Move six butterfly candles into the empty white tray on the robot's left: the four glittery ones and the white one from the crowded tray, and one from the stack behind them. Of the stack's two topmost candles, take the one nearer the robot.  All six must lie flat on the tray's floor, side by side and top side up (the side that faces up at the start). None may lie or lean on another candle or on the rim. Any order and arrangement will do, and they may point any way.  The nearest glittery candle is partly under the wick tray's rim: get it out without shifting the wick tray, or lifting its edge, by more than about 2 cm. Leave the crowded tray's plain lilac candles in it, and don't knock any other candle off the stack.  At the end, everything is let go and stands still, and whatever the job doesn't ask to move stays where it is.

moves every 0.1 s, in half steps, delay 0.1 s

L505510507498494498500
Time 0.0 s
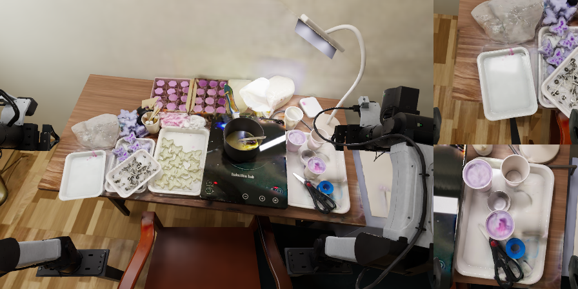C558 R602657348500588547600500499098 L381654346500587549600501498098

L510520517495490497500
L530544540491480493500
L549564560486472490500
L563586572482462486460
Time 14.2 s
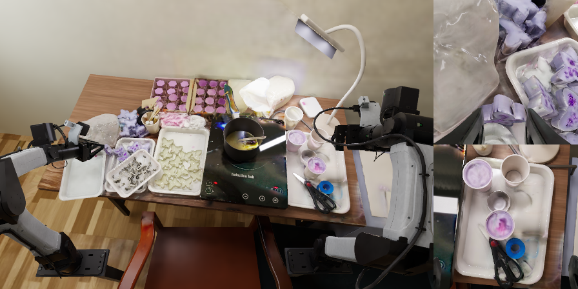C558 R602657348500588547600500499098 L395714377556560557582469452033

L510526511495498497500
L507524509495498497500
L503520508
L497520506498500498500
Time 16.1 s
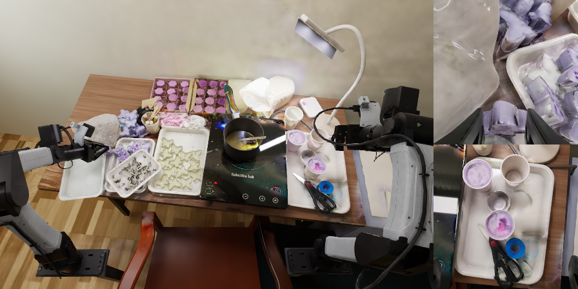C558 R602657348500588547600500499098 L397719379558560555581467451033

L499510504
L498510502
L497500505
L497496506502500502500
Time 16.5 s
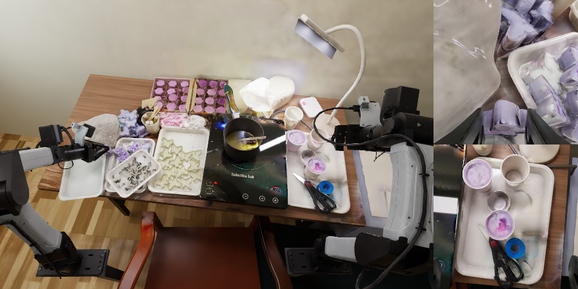C558 R602657348500588547600500499098 L397720379558560555581466452033

L495494507
L495494507
L495494509
L495494509
L495494509
L495494509
L495494509
L495494509
L497494506
L497494506
L497494506
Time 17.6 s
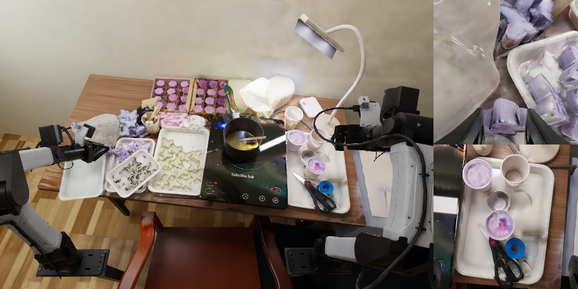C558 R602657348500588547600500499098 L397720379558560555581467451033

L497494506
L497494506
L497500506500498500500
L497506505498498500500
L498508502498498500478
L498508502496498501478
L498508500496498501490
L498510500496498501494
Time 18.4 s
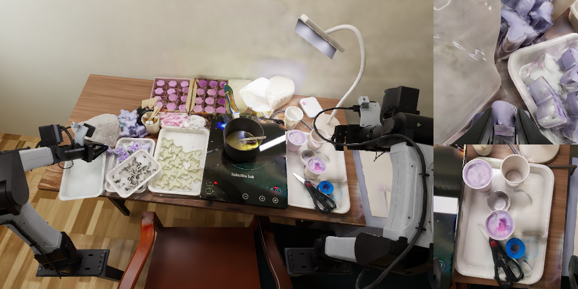C558 R602657348500588547600500499098 L397720379558560555581467451019

L498508500496498501494
L498508500496498501494
L486484504502496502504
L473460508510492503500
L475444510515494504500
L477432509519494505500
L479416509518494512500
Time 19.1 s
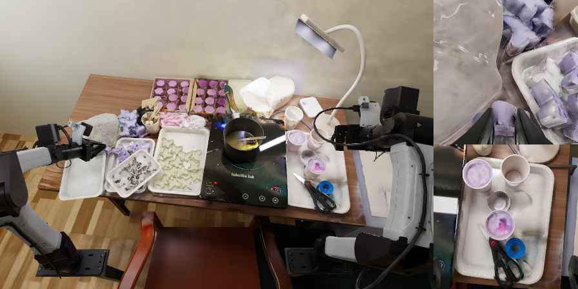C558 R602657348500588547600500499098 L395715380556558559582470451019

L473408506515494518500
L467420495500496528500
L465438483487500538500
L458478472472502544500
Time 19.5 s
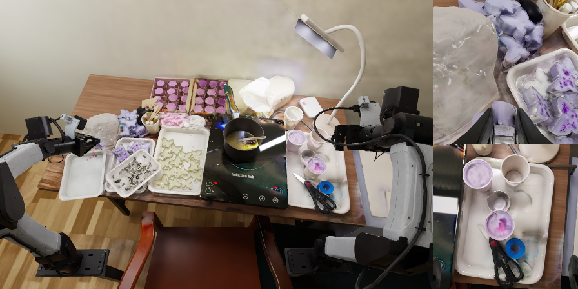C558 R602657348500588547600500499098 L393706378552563557584474452019

L451506466463502550500
L446514463457502554500
L444520459452504559500
L443522455446504560500
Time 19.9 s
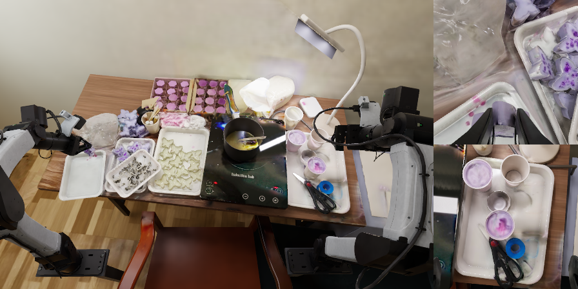C558 R602657348500588547600500499098 L387705370536587533588480457019

L439520454444502560500
L439520454446500560500
L439518454448502562500
L444518457451500557500
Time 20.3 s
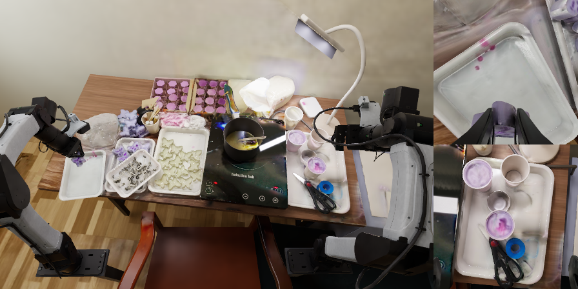C558 R602657348500588547600500499098 L383707363515599506590489458019

L446516461455500553500
L455522470464498543500
L467526478471498538500
L480530485479498525500
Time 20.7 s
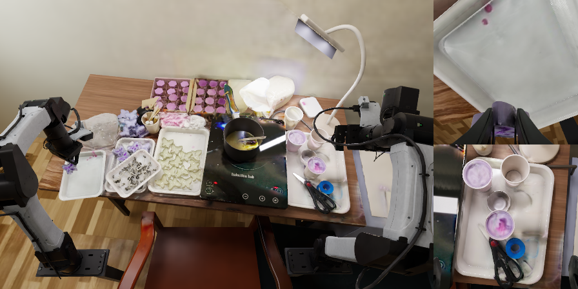C558 R602657348500588547600500499098 L378711357494598482590497457019

L490530487486500516500
L492520489491498509500
L496514486493498509500
L496512486493498507500
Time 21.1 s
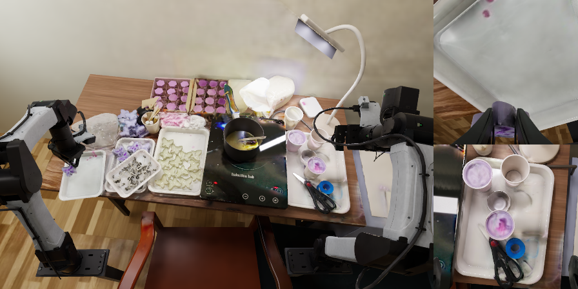C558 R602657348500588547600500499098 L377714357489597477590500456019

L496512484493498507500
L496512484491498507500
L496512484491498507500
L496512484493498507500
L496512486493498507500
L496512484493498507500
L496512484493498507500
L496512484493498505500
L496512482491498505500
L496512482491498505500
L500530486487500506500
L509566489480502505500
L512582488477504505500
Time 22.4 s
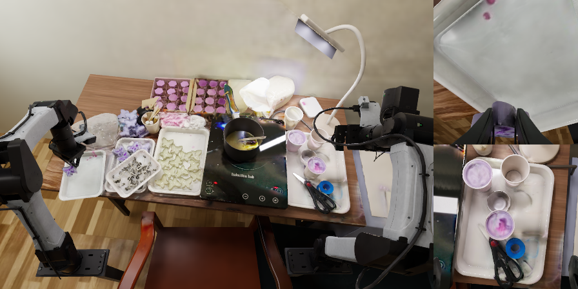C558 R602657348500588547600500499098 L377717357488596475590500455019

L508562485480502505500
L501532480485500506500
L497512480491498505500
L496512482493498507500
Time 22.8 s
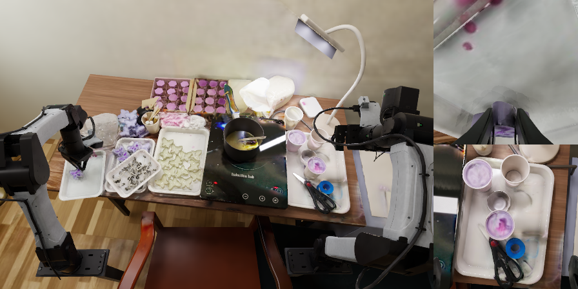C558 R602657348500588547600500499098 L379724358488595471589497454019

L496512482493498507500
L497510480491498507500
L497510480491498505500
L496512482493498505500
L496512482493498507500
L496512482493498507500
L495510480491498505500
L495510480491498505500
L496512482493498505500
L496512482493498505500
L497514478491498505500
L496514472489498506500
L496516470489498506500
L498516470489498506500
L496514474489498506514
L497512476491498505508
L496492482499498506500
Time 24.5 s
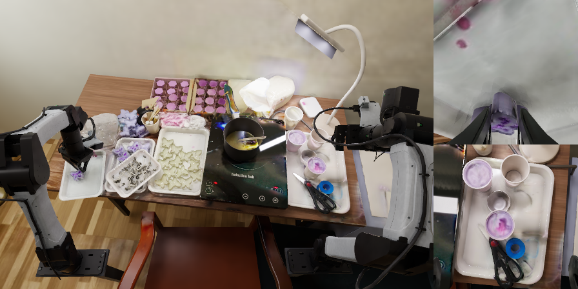C558 R602657348500588547600500499098 L379724357488595470589496454029

L496474486505500507500
L498446486513500506500
L498422488519502507500
L526408513531494504500
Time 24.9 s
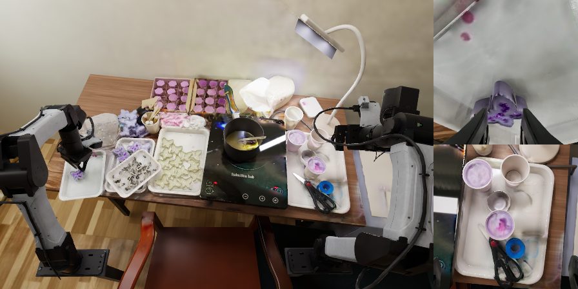C558 R602657348500588547600500499098 L379720357488596474589499454027

L555408533535488501500
L589444558532478496510
L611476573527468490510
L623492572522460485505
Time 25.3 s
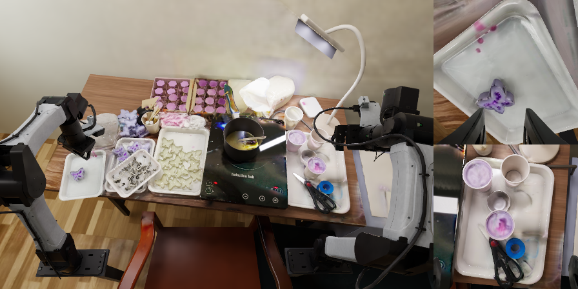C558 R602657348500588547600500499098 L391707366489599493590507458036

L627504573518458483500
L623504568518456481500
L619500568518456483500
L603500558516458486500
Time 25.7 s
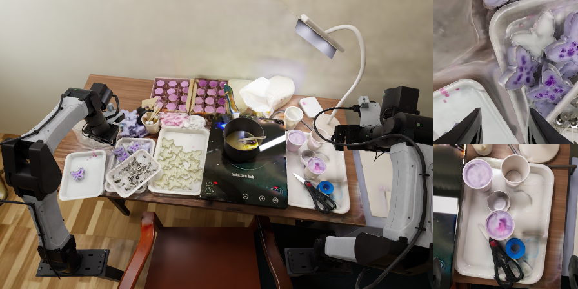C558 R602657348500588547600500499098 L412706379499600505596503473036

L590504552512462488500
L567518533505470491500
L550530523501476494500
L527540504494484499500
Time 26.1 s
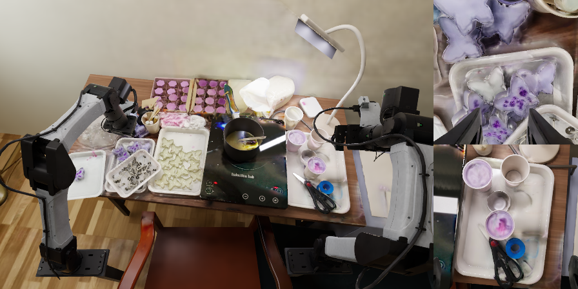C558 R602657348500588547600500499098 L424708386504599512599498485036

L511542492490490503500
L503530492492494503500
L501520494496496503500
L501518494496496503500
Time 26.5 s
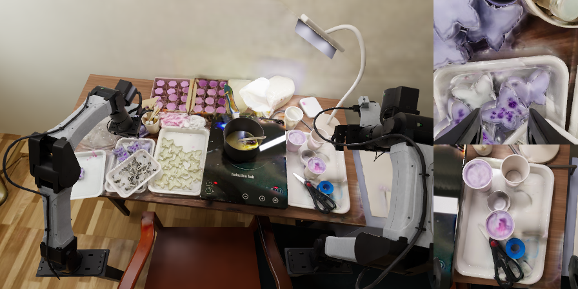C558 R602657348500588547600500499098 L426711386504599511599497487036

L501518490495496505500
L498520488495496505500
L498518488495496505500
L498518488495496505500
L496520488493496505500
L496520488493496505500
L496518488495496505500
L496518488495496505500
L496518488493496505500
L496518488493496505500
L496530484491494505500
L498540482489490506500
L498552482487490506500
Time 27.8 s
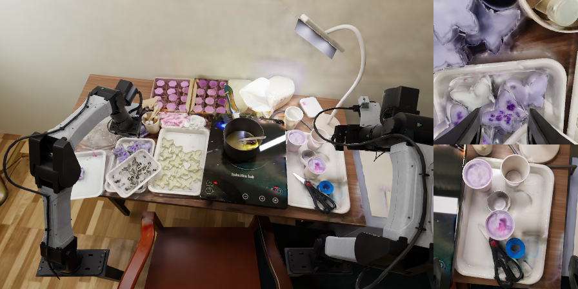C558 R602657348500588547600500499098 L426711387504599511599497489036

L500562484485490506500
L498566482485492506500
L498564482485494506500
L497554480485496506500
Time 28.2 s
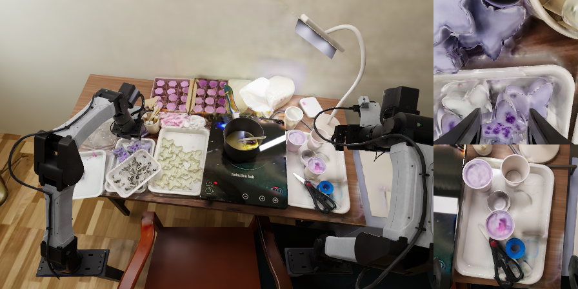C558 R602657348500588547600500499098 L426717387503600508600498491036

L497550480487498508500
L498534486491498505500
L499522492495498505500
L499518492495498505500
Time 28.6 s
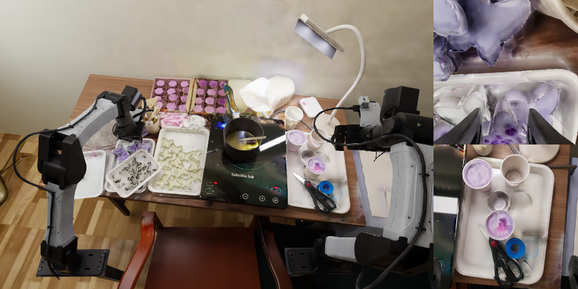C558 R602657348500588547600500499098 L427720387502600505600498491036

L499518492495498505500
L499518492495498505500
L499516492497498505500
L499514492
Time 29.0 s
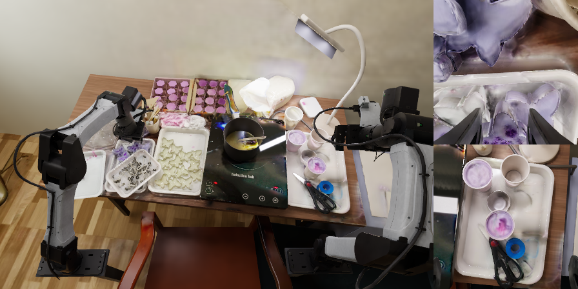C558 R602657348500588547600500499098 L427720387502600505600498491036

L497514494
L497514494
L497512494
L495514495
L495512495
L495514495
L495512495
L495512495
L495512495
L494524487493498505500
L491536479489498506500
L491536479489498506500
L491532479491498505500
L491526481491498505475
